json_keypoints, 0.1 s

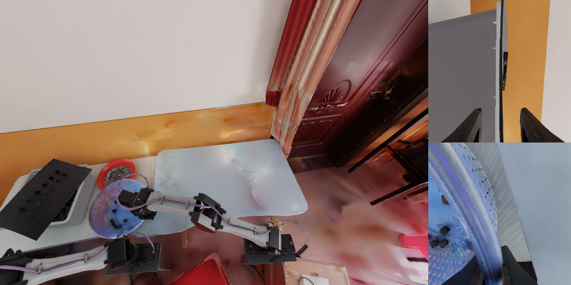R 166 273 86, 8 28 -96, -26 -92 -29, 10. L 25 746 143, 91 41 -2, 1 2 100, 31. Camera -91 -40 944, 62 -4 -79, -6 -100 0
{"right": {"points": [156.8, 239.3, 200.4, 170.4, 286.5, 89.9, 162.5, 258.9, 81.2]}, "left": {"points": [-84.1, 696.7, 145.5, 25.7, 746.2, 168.5, 25.1, 745.1, 117.5]}}

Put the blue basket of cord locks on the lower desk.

{"right": {"points": [156.7, 239.3, 194.4, 168.6, 280.2, 81.8, 163.3, 261.7, 76.3]}, "left": {"points": [-84.2, 697.0, 145.8, 25.7, 746.4, 169.2, 25.0, 745.4, 117.4]}}
